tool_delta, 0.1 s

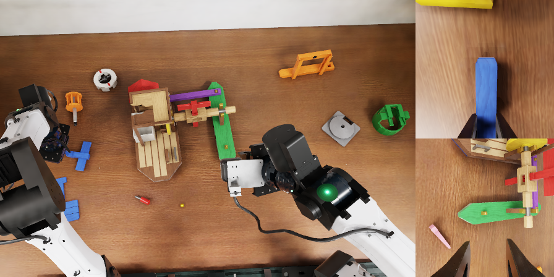R 83 712 236, -44 78 45, -9 -54 84, 26. L -412 893 323, -26 97 4, 13 0 99, 13. Camera 914, 0 93 37, 100 0 0

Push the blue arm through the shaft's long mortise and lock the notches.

R501502500499500500504 L500500498500500500487
